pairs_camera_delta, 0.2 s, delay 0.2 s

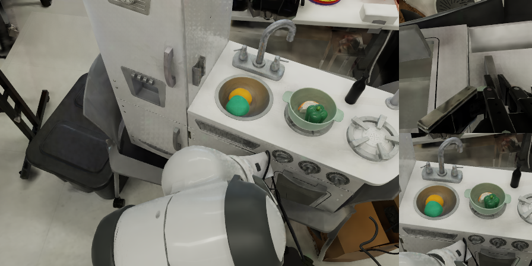R 139 126 1033, 24 12 96, -86 -43 27, 13. Camera 1034, 0 -52 -86

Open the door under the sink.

position x=-50 y=+38 z=-23 rotation rx=+0.3 ry=+5.5 rz=+9.4 grip=-13
